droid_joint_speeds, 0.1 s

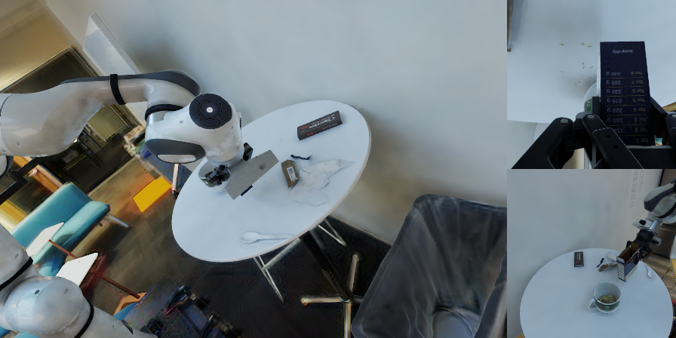R joints 27 11 -58 -121 52 102 -131, 518 -103 130, 17 66 -73, -96 27 2, 43. Camera 243 -757 516, 39 77 -50, 60 -63 -49

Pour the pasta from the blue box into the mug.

[-0.44, 0.40, 0.20, 0.11, 0.40, -0.44, -0.45, 0.96]
